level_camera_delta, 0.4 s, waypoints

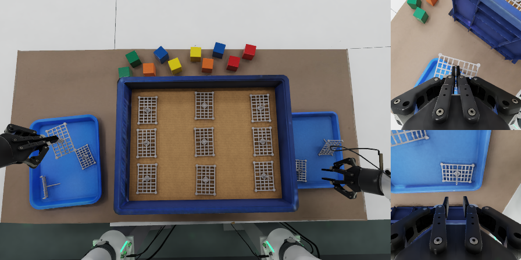R 486 718 -80, -42 91 5, -5 3 -100, 30. L -412 547 36, 30 91 28, 63 4 -78, 4. Camera 868, 0 99 12, 100 0 0

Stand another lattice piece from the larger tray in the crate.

R482577502496504501501 L637456545495521500496
